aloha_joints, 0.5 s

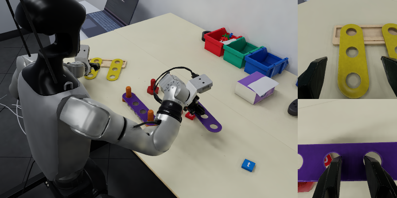R joints -53 -27 17 6 98 50 -83, 389 -137 85, 64 -16 -75, -26 -96 -1, 29. L joints 5 40 9 -21 -64 24 59, 268 368 50, 63 64 -44, 71 -71 -1, 71. Camera -188 -595 708, 49 61 -63, 78 -63 0
[0.080, 0.698, 0.151, -0.371, -1.123, 0.421, 1.021, 0.85, -0.923, -0.474, 0.292, 0.113, 1.706, 0.878, -1.449, 0.35]

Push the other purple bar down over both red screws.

[0.080, 0.698, 0.151, -0.371, -1.123, 0.421, 1.021, 0.86, -1.198, -0.396, 0.704, 0.172, 1.927, 0.498, -1.600, 0.28]
